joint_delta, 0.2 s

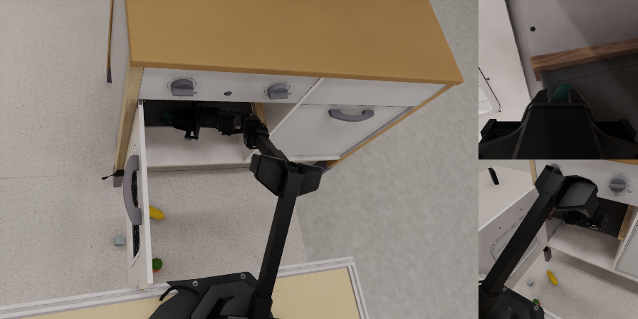R joints -13 58 -14 -105 -73 49, 449 49 354, 26 88 -40, 96 -28 0, 21. Camera 40 242 1112, 35 -37 -86, -16 -93 34

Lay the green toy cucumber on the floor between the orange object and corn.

R475455639473483391479
